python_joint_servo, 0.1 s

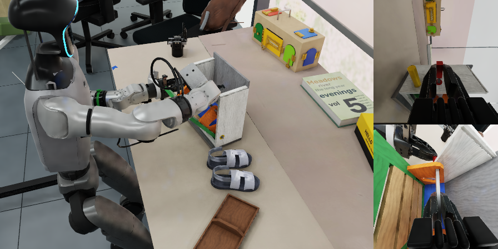R joints -87 -29 74 48 35 -11 56, 375 50 137, 8 77 -64, 87 26 42, 6. L joints -3 10 -15 -16 -93 -28 13, 348 177 101, 98 22 -1, 1 0 100, 12. Camera 159 -756 767, 16 73 -67, 98 -21 0
right.servo_j([-1.523, -0.505, 1.285, 0.833, 0.618, -0.188, 0.982])
right.gripper.move(0.006)
left.servo_j([-0.051, 0.171, -0.259, -0.273, -1.615, -0.497, 0.221])
left.gripper.move(0.012)

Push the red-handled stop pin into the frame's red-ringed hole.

right.gripper.move(0.000)
left.servo_j([-0.056, 0.176, -0.261, -0.271, -1.621, -0.489, 0.222])
left.gripper.move(0.000)
